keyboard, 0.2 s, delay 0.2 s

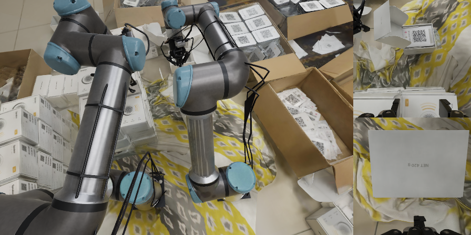R 3 782 703, 15 90 -42, -94 0 -34, 0. L -183 563 468, 25 97 6, 24 0 -97, 56. Camera 973, -2 89 46, 100 2 0

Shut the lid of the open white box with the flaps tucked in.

R> d8 r14 s21
